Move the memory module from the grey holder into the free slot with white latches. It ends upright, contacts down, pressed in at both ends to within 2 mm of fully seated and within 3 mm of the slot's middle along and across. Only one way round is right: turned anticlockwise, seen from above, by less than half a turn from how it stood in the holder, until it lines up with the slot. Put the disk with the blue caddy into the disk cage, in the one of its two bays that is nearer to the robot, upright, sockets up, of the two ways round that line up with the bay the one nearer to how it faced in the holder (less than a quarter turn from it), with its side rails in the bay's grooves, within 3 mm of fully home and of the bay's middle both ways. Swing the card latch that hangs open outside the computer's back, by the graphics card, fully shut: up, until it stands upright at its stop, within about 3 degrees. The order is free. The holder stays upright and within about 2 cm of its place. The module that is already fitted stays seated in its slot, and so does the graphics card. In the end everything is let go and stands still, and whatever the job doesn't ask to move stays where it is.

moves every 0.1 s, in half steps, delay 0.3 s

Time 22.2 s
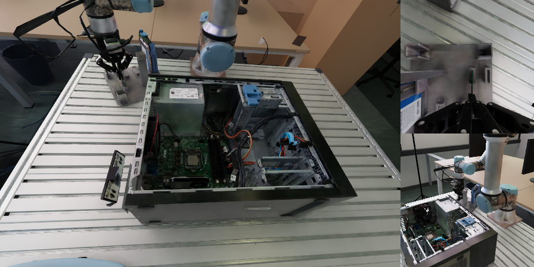C553 R434614396500600500414500449003

R498346501
R500334500
R501328502
R503324501
R503322501
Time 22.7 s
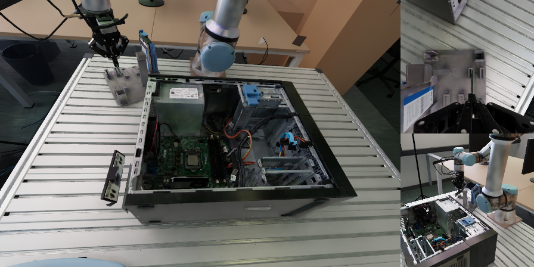C553 R433596396500600500414500449003

R503322501
R503322501
R503352501
R504382502
R504420502
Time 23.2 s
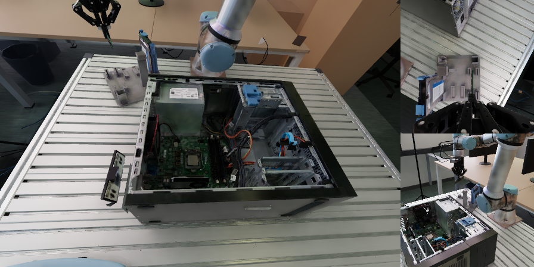C553 R433570396500600500414500449003

R503452501
R503472501
R503484501
R503490501
R503494501
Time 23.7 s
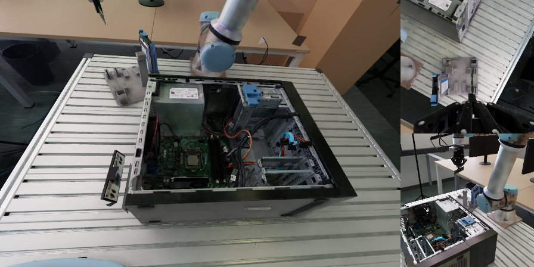C553 R433557396500600500414500449003

R501494502
R501496502
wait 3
R501498495500496500497
R506500478500486500497
R510504450500468500497
R520508416500444500497
R531514381500420500497
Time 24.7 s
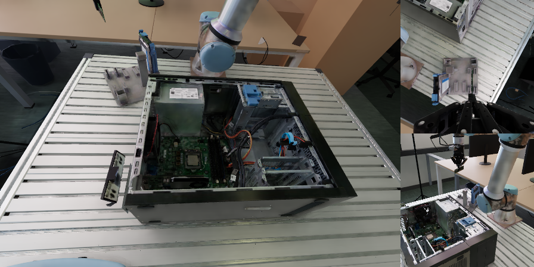C553 R433556395500600500415500448003

R547518348500398500497
R567522320500378500497
R590526297500360500497
R618530280500346500497
R599524327500378500497
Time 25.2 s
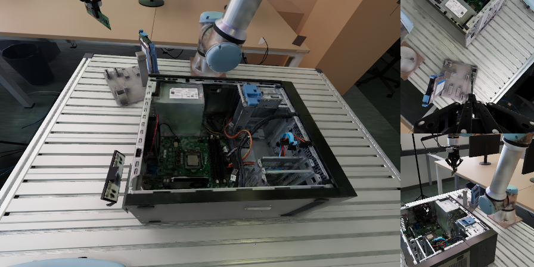C553 R438557380500600500439500421003

R623526324500372500497
R647528321500364500497
R682532309500348500497
R653526350500378500497
R675530353500372500497
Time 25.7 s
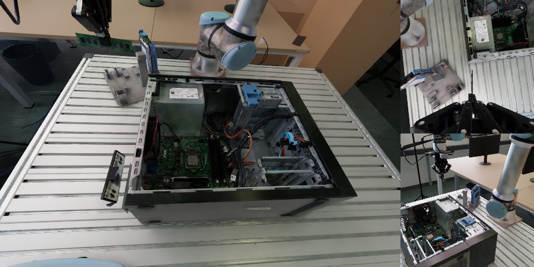C553 R453561351500600500505500400003

R692532362500368500497
R719534364500358500497
R678528396500388500497
R688528409500388500497
R689528422500392500497
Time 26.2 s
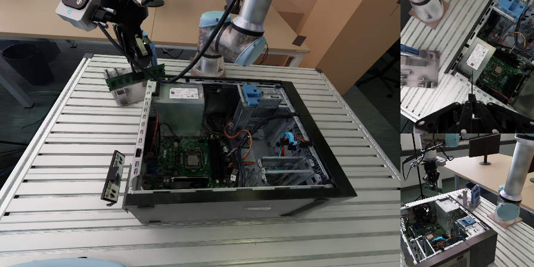C553 R480565327500600500569500427003

R693528433500392500497
R686526445500398500497
R662524459500412500497
R622518471500434500497
R580512482500458500497
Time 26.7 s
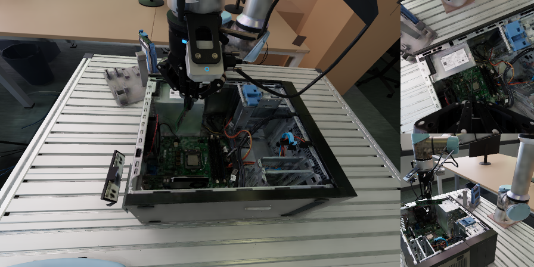C553 R505569315500600500596500472003

R548508490500476500497
R525504495500488500497
R512502497500494500497
R506502499
hold
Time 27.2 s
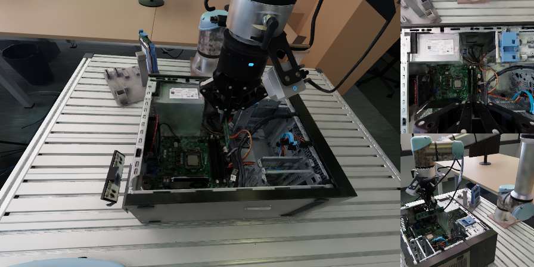C553 R522571311500600500600500504003

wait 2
R500524496
R498578489
R499644487
R500702493
R505724504
R507698512
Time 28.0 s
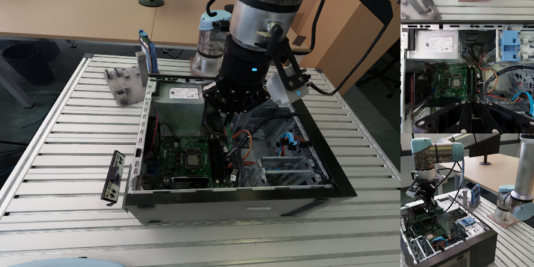C553 R523575310500600500600500506003

R507640515
R505586513
R503546510
R501524506
R500512504
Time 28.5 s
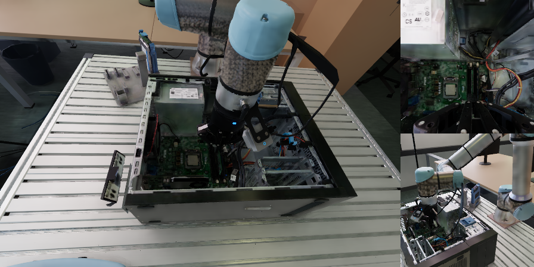C553 R524602310500600500600500506003

R501506502
hold
hold
hold
hold
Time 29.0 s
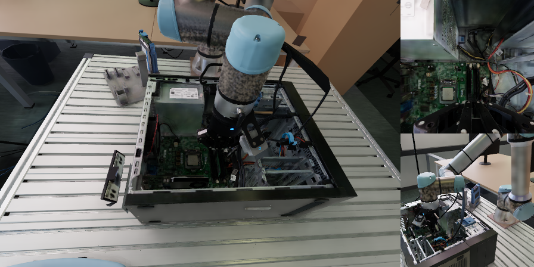C553 R524607311500600500600500506003

R500498500
R500500500
R500502500
R499504498
R499506498
R497508499
R498508501
R498508501
R498508501
R498508501
R498508501
R498508501
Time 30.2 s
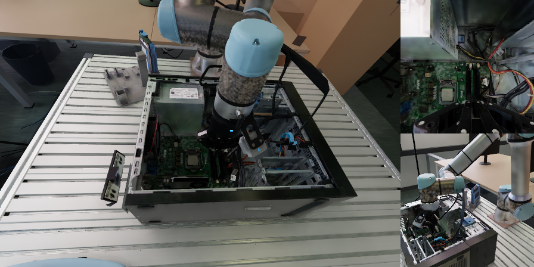C553 R524608311500600500600500506003

R498508501
R498508501
R498510501
R498508501
R498508501
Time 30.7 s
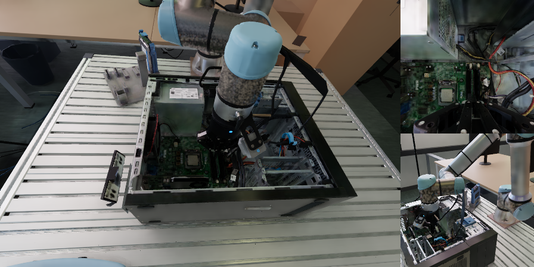C553 R524609311500600500600500506003

R498508501
R498508501
R498510501
R498510501
R498510501
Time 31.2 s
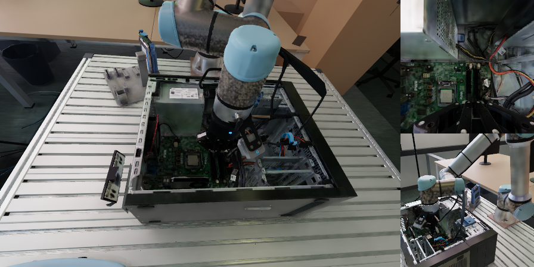C553 R524610311500600500600500506003

R498510501
R500508500
R500500500
R500500500
R500498500
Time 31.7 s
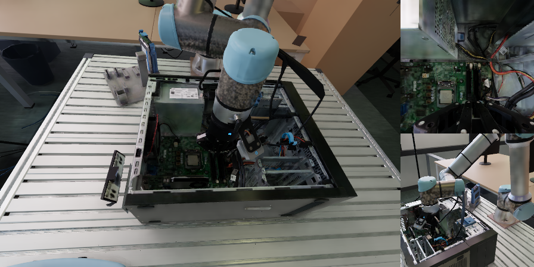C553 R524611311500600500600500506003

hold
R498498501
hold
R498500501
R498502501
R498504501
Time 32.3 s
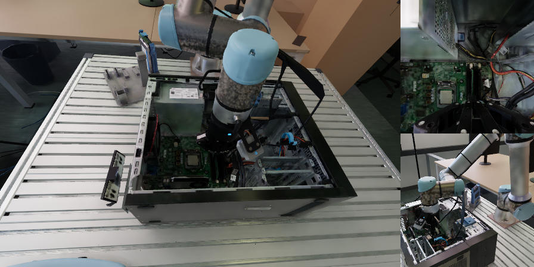C553 R524611311500600500600500506003

R498506501
R500508500
R500508500
R500508500
R500508500
R500508500
R501508502
R501508502
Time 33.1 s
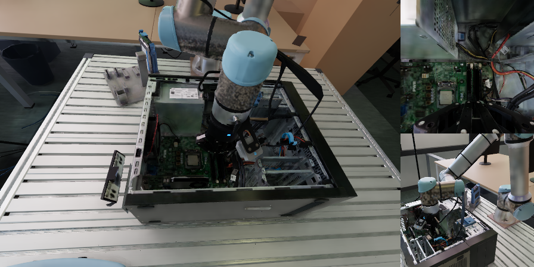C553 R524612311500600500600500506003

R501508502
R500508500
R500508500
R500508500
R500508500
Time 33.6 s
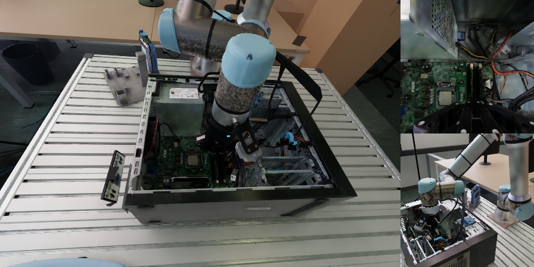C553 R524613311500600500600500506003

R501508502
R501508502
R501506502
R500500500
hold
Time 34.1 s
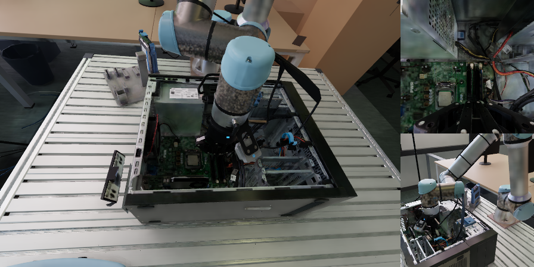C553 R524614311500600500600500506003

R500498500
R501496502
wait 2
R501498502
hold
R501500502
R501502502
hold
R501504502
R501504502
R501506502
R500500500
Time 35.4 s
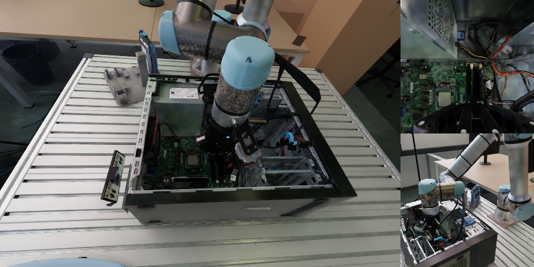C553 R524614311500600500600500506003

hold
hold
hold
R500500500500500500514
R500500500500500500508
R500500500500500500508
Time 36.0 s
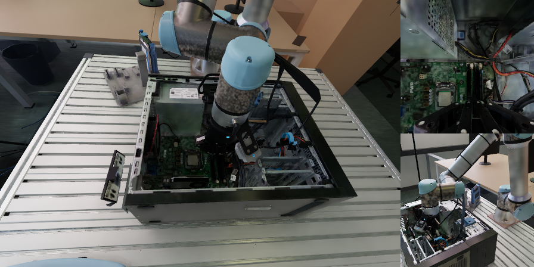C553 R524614311500600500600500506003

R500500500500500500508
hold
hold
hold
hold
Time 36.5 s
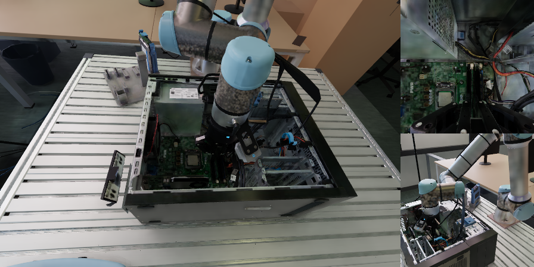C553 R524614311500600500600500506010

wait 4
R500492500
R500484500
R500462500
R499440498
R499410498500500500540
R499386498500500500540
R500368500500500500540
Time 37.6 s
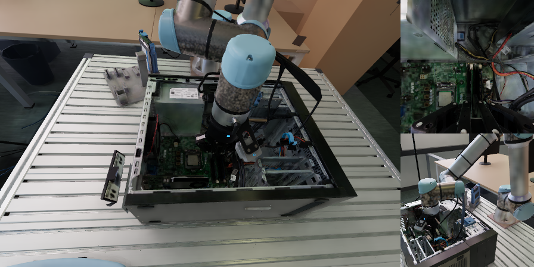C553 R524613311500600500600500506010

R500356500498500501540
R500350500498500501528
R500348500498500501514
R500346500
R500346500
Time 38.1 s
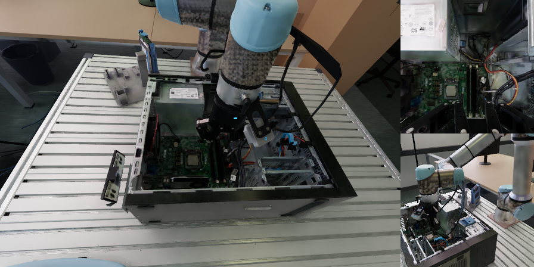C553 R524594311500600500600500506050

R501372502
R499398503
R499432503
R498458501
R500476500
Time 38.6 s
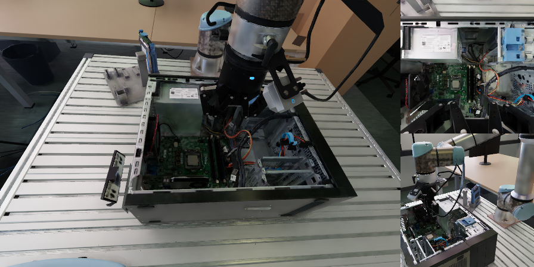C553 R524573311500600500600500506051

R500488500
R500492500
R500496500
R500496500
hold
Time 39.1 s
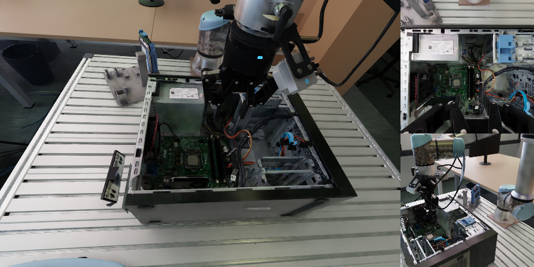C553 R524568311500600500600500506051

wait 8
R494500501
R483500506
R463498513500498500500
R439496523500494500500
R415496537502492499500
R393494550502490499500
R371492565502488499500
R357490581500488500500
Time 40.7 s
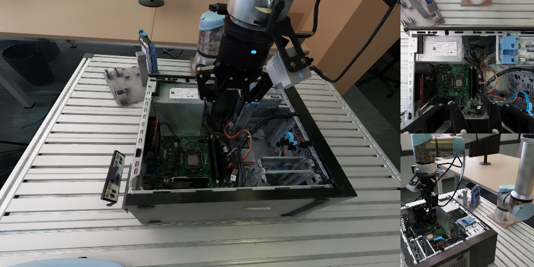C553 R519567313499600499600501507051

R346490597500486500500
R337492614500484500500
R336494631500482500500
R338496646500480500500
R344498661500480500500
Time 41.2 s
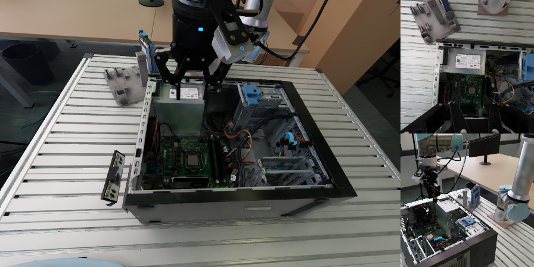C553 R501566322500600500599500512051

R353500672500480500500
R367502682500478500500
R381506687502478499500
R398510692502478499500
R415512693502478499500
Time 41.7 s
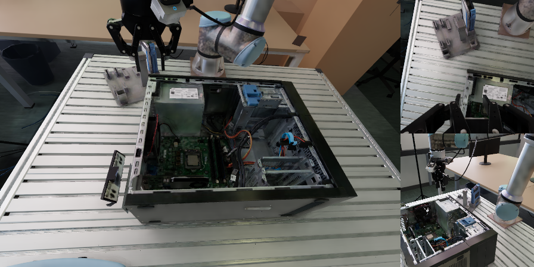C553 R474565346499600499597501523051

R433516692500478500500
R449518687500478500500
R464522678500480500500
R477524668500480500500
R489524656501480497500
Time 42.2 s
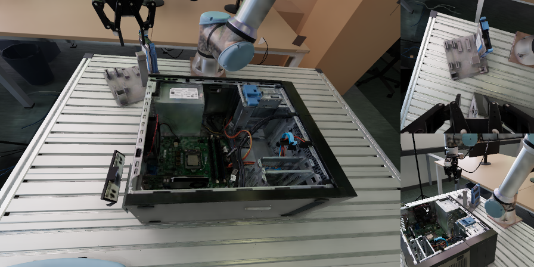C553 R461565372499600500594501533051

R497526644501482497500
R505526630501482497500
R511526615500484500500
R514524601500486500500
R516522586500488500500
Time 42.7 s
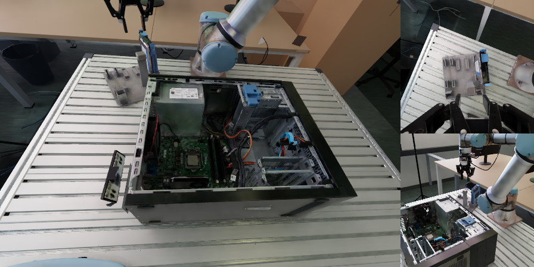C553 R457568397500600500590500543051

R516520570500490500500
R514516555500492500500
R511514538499494498500
R507510524
R504506514
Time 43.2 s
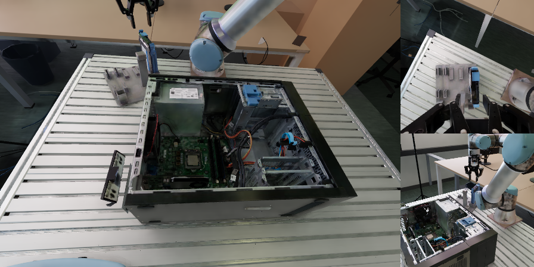C553 R459572412499600500587500549051

R501504506
R502504503
hold
hold
hold
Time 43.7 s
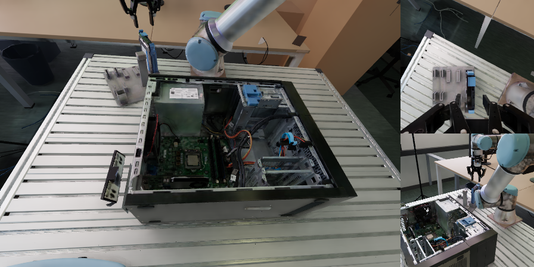C553 R460572415500600500586500551051

hold
R499532498
R499588498500496500500
R498616497
R501602497
R501574497
R501542497
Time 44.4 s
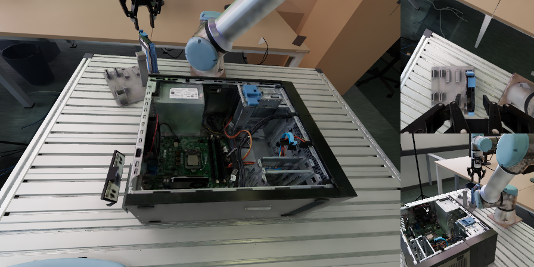C553 R460578415500600500586500551051

R502522499
R500510500
R500504500
hold
hold
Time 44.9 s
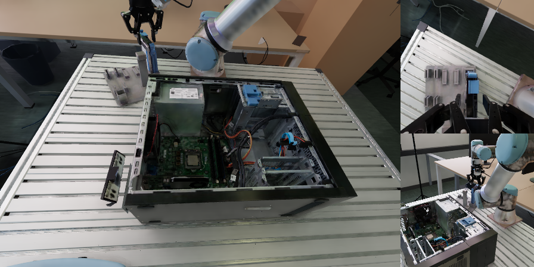C553 R460587415500600500585500552051

hold
R500500500500500500460
R499500498500500500460
R499500498500500500460
hold
R500500500500500500462
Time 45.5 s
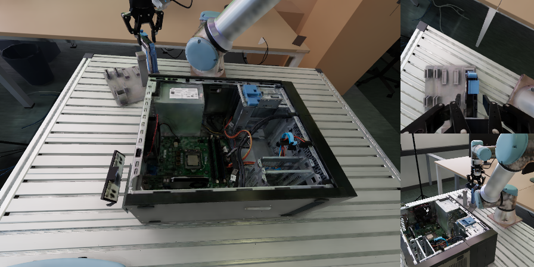C553 R460587415500600500585500552051

R500500500500500500473
R500500500500500500473
R500500500500500500473
hold
hold
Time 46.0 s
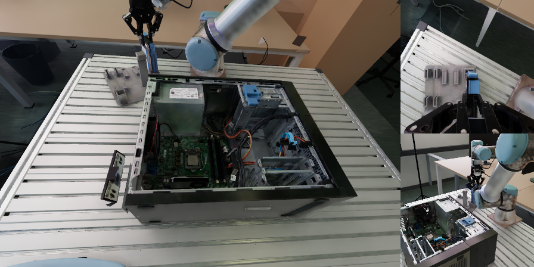C553 R460587415500600500585500552027

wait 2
R500494500
R500488500
R500472500
R498456501
R498432501
R498412501
R498388501
R500368500
R500354500
R500344500
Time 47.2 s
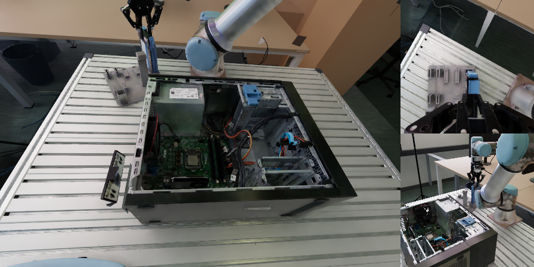C553 R460579415500600500585500552027

R500338500
R502336499
R502334499
R502334499
R502362499
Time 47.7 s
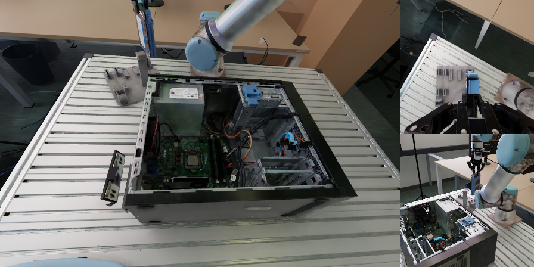C553 R460557415500600500585500552027

R502388499
R503426501
R501456502
R500476500
R500488500
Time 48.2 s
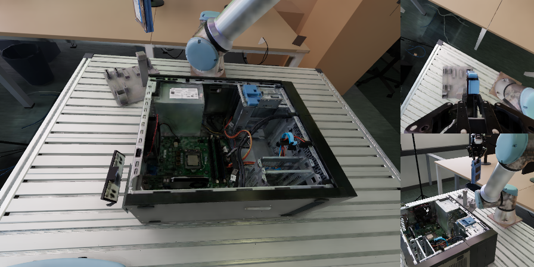C553 R460536415500600500585500553027

R500494500
R500496500
hold
hold
hold
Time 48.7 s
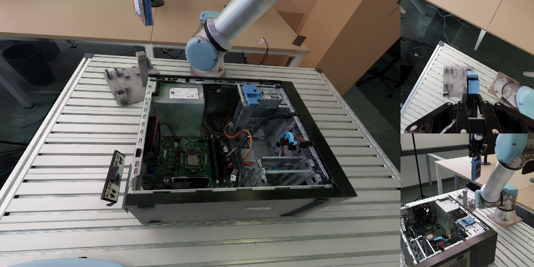C553 R460533415500600500585500553027

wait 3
R499500498
R496496489500496500490
R490494476500492500490
R483488456500486500490
R478484436500480500490
R474482413500476500490
R473480388500470500490
R476478363500466500490
R481478336500460500490
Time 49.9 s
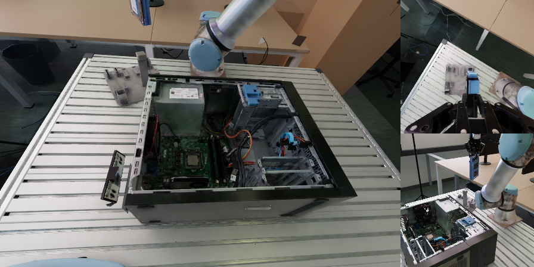C553 R458532410500600500582500557027

R492478311500456500490
R510482287500454500490
R531486267500452500490
R559490248500450500490
R554494302500460500490
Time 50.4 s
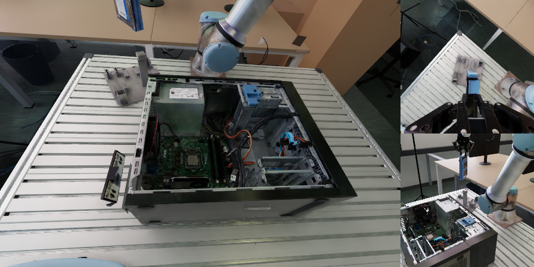C553 R455528389500600500571500571027

R579498294500458500490
R607502285500458500490
R644508265501454502490
R623508312501462502490
R653512308500460500490
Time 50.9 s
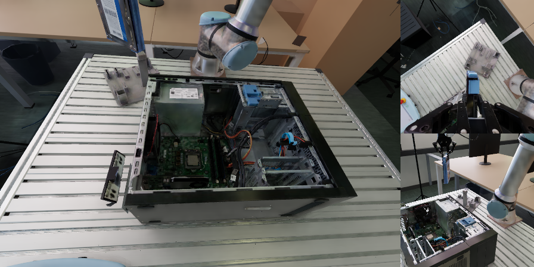C553 R461527356501600500552500585027

R682516309500460500490
R651514351500468500490
R685518345500466500490
R712524352500464500490
R673520385500470500490
